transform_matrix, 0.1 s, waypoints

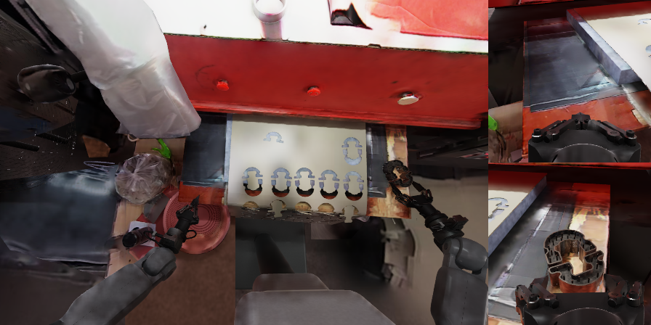R 354 -540 15, 78 11 -61, 14 -99 0, 86. L 307 320 19, 76 -28 -59, -34 -94 0, 0. Camera 311 128 886, 16 0 -99, -1 -100 0
right matrix: 0.609 0.142 0.780 0.354 0.084 -0.990 0.114 -0.540 0.789 -0.004 -0.615 0.015; gripper: 0.086
left matrix: 0.553 -0.342 0.759 0.307 -0.202 -0.940 -0.276 0.320 0.808 -0.001 -0.589 0.019; gripper: 0.000

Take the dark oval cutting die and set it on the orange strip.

right matrix: 0.613 0.139 0.778 0.354 0.081 -0.990 0.113 -0.540 0.786 -0.007 -0.618 0.015; gripper: 0.089
left matrix: 0.550 -0.352 0.758 0.307 -0.212 -0.936 -0.281 0.320 0.808 -0.006 -0.589 0.020
